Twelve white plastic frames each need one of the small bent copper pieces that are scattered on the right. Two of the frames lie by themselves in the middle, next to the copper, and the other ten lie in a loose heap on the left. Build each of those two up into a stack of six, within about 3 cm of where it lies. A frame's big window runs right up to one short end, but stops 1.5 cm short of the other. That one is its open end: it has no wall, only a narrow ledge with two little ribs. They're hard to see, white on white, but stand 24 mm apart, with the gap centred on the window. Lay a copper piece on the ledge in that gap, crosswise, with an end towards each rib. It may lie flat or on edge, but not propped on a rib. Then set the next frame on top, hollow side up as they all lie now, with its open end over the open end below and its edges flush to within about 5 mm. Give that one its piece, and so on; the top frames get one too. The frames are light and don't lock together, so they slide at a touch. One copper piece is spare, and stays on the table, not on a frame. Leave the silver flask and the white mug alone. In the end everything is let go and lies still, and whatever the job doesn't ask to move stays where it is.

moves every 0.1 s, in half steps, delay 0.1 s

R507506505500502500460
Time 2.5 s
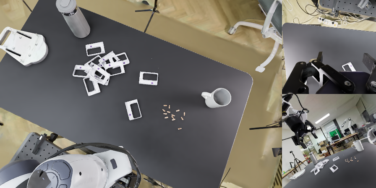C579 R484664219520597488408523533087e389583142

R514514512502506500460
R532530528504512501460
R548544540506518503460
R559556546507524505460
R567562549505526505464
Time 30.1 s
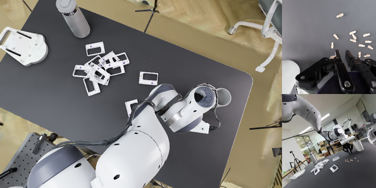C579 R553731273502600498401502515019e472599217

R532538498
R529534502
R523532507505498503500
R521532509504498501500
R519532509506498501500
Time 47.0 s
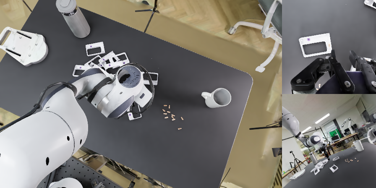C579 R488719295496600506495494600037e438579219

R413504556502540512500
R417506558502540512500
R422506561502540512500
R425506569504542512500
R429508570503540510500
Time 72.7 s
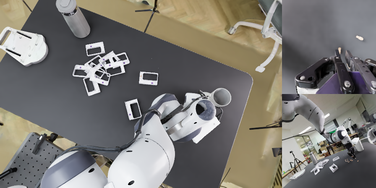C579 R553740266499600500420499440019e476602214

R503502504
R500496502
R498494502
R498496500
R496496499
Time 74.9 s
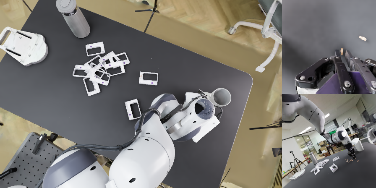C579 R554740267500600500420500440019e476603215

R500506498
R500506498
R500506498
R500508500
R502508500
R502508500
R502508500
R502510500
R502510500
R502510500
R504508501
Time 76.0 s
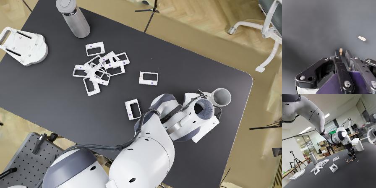C579 R553741266500600499421499439019e476603215

R504508501
R504508501
R505506503
R505504505
R505502507
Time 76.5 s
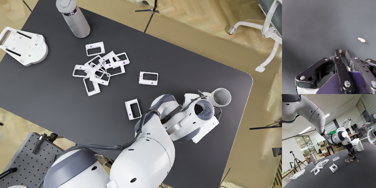C579 R553742266499600499421499439019e477603215

R505502507
R503504506
R501504504500500500480
R500504502500500500480
R498504500500500500483
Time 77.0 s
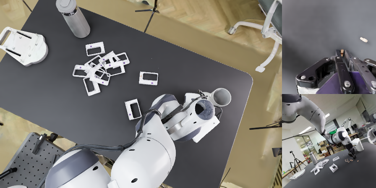C579 R554742267500600500421500438007e477604215

R498504500500500500493
R498504498500500500495
R498502498500500500495
R498502498500500500495
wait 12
R498496498
R498488498
R498470498500512500495
R498452498500522500495
R490436501500536500495
R482420502500546500495
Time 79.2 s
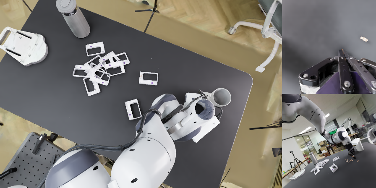C579 R554741267500600500417500444004e476603215

R461420507500554502495
R441426510498556502495
R423442511498558502495
R415454510496558503495
R414462506498560502495
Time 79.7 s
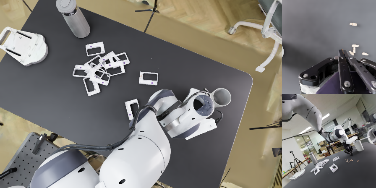C579 R548734271500600501404500471004e471598216

R418466505498560500495
R422468505500560500495
R424468506500560498495
R424468506502560498495
R424468506502560498495
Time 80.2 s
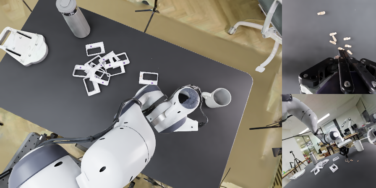C579 R536733275499600500400499505004e465594219

R424468506502560498495
R424468506500560498495
R424468506500560498495
R424468508502560498495
R426468508502560498495
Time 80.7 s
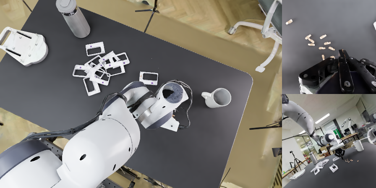C579 R524733279499600499407500537004e458591222

R426468506502560498495
R428468506502562498495
R426468506502562498495
R426468506504560499495
R426468506504560499495
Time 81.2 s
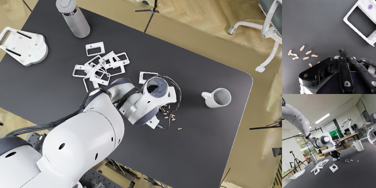C579 R512733283500600499425501566004e451588224

R428470506504560499495
R428470506502562500495
R428470506502562500495
R428472506502560500495
R446472501502546500495
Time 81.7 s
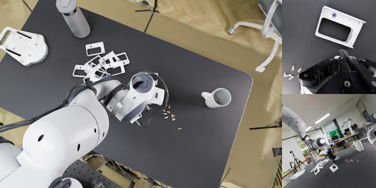C579 R500733287500600499451501587004e445586226

R451476499504540499495
R459478496504538499495
R461478495504536499495
R469478492502528500495
R477482491502518500495
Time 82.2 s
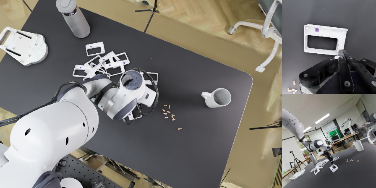C579 R493734289500600499468501595004e442586227

R484486490502514500495
R490486489502510500495
R492490489502510500495
R493492491502508500495
R493494491504508501495
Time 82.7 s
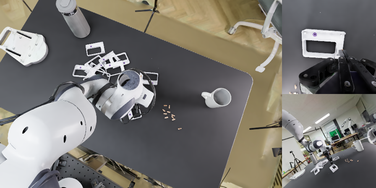C579 R492734289500600499470501595004e441586227

R493496493502508502495
R493496493502508502495
R493496495502506500495
R495496495502506500495
R494494497502506500495
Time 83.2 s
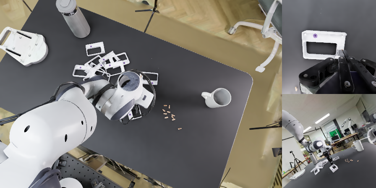C579 R492736288500600499471501596004e441586228

R494492497502506502495
R494490497502506502495
R494488497504506501495
R494488497504506499495
R494488497
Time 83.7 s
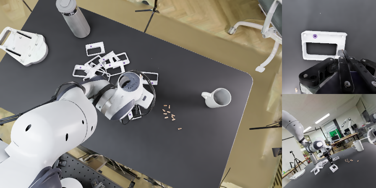C579 R492736288500600499473501596004e441586228

R493488495
R495488495
R497488494
R499490494
R499494496
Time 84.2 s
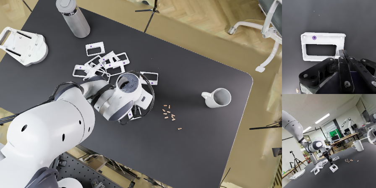C579 R491735288501600500474500597004e440586228

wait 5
R502504502
R502504502
R502504502
R502504502
R502504502
R502504502
R502504502
R502504502
R502504502
hold
hold
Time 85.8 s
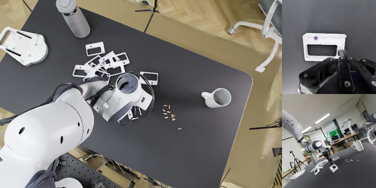C579 R491735287501600500474500596004e440585227

R505500503
R505500505
R505500505
R503500504
hold
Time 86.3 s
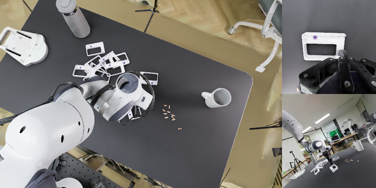C579 R492735288501600500474500596004e440585227

hold
hold
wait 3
R500500498498500502514
R500500498498500502508
R500500498498500502508
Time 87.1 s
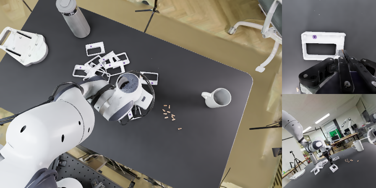C579 R492735288501600500474500596014e440585228

hold
hold
hold
hold
hold
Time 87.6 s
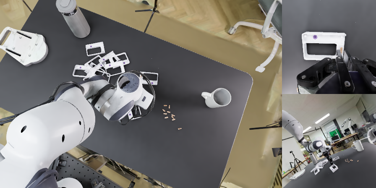C579 R492735288500600500474500597013e440586228

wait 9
R500492500
R500484500
R500466500504500499530
R500448498506500501530
R481428521513500504527
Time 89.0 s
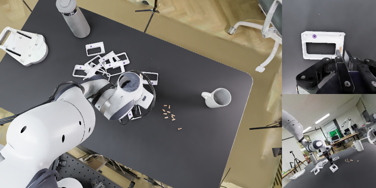C579 R492733289500600501474500596025e440585226

R459414542519500507518
R440428561524502511510
R429450570524502511500
R428472566522502511500
R433488568521502509500
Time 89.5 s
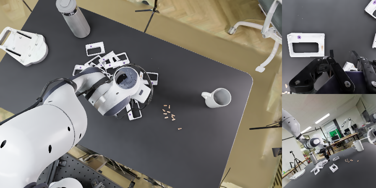C579 R485724299495599511474488596043e438581222

R441492573523502507500
R448494576523502507500
R450498578523502505500
R454502579521504505500
R460506574521504505500
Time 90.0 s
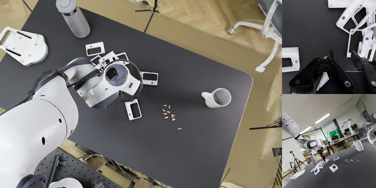C579 R471722314488596525475473593043e437582224

R472508558517504504500
R481508549514504502500
R487506540512504500500
R489506536510504501500
R490504532508504501500
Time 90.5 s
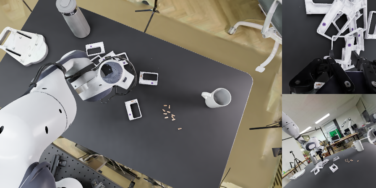C579 R465722323485593533476465590043e438584227

R491506525508504499500
R497506521508504499500
R497506519506504499500
R498506516506504499500
R496504517506504499500
